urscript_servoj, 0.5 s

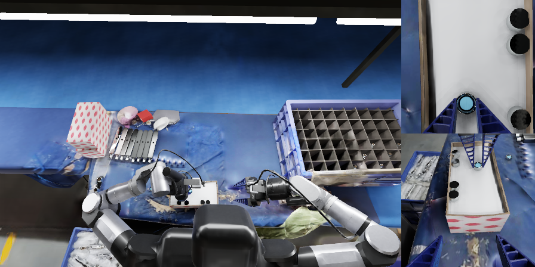R joints -40 -100 46 -128 32 -44 5, 252 -115 164, -3 85 -53, 100 4 0, 59. L joints -45 60 -30 -134 81 87 104, 269 94 90, 2 -41 -91, -100 -5 1, 22. Camera 77 27 1132, 44 2 -90, 3 -100 -1
servoj([-0.6961, -1.7531, 0.8113, -2.2303, 0.5518, -0.7662, 0.0854]) # right
rq_move(110) # right
servoj([-0.7828, 1.0434, -0.5296, -2.3360, 1.4196, 1.5224, 1.8075]) # left
rq_move(202) # left

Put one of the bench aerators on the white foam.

rq_move(113) # right
servoj([-0.7839, 1.0424, -0.5300, -2.3346, 1.4196, 1.5228, 1.8084]) # left
rq_move(170) # left
